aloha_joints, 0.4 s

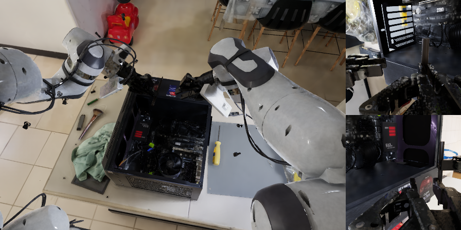R joints 21 11 -6 -115 60 123 -23, 566 4 280, 0 74 -67, 0 67 74, 30. L joints 42 12 -49 -120 -47 123 26, 557 106 264, -1 -73 -69, 10 68 -73, 8. Camera 56 -62 966, 51 10 -85, 19 -98 0
[0.740, 0.215, -0.856, -2.098, -0.820, 2.149, 0.458, 0.09, 0.373, 0.193, -0.103, -2.003, 1.049, 2.155, -0.395, 0.34]

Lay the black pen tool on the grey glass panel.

[0.744, 0.197, -0.881, -2.135, -0.911, 2.156, 0.453, 0.00, 0.373, 0.228, -0.091, -1.959, 1.089, 2.142, -0.399, 0.34]
